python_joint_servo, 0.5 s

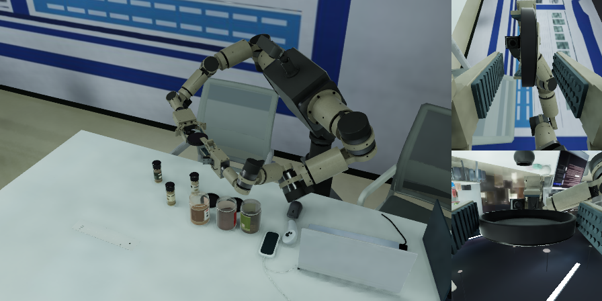R joints 19 97 126 21 49 70 60, 511 53 287, -6 99 -15, -100 -6 1, 74. L joints -7 101 52 64 123 109 -24, 500 122 297, 14 -99 0, 0 0 100, 42. Camera 927 1531 1276, -29 -77 -56, -94 35 0
right.servo_j([0.330, 1.692, 2.193, 0.364, 0.848, 1.220, 1.048])
right.gripper.move(0.074)
left.servo_j([-0.124, 1.769, 0.916, 1.110, 2.148, 1.903, -0.419])
left.gripper.move(0.042)

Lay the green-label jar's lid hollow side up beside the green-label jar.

right.gripper.move(0.035)
left.servo_j([-0.124, 1.778, 0.922, 1.105, 2.154, 1.891, -0.415])
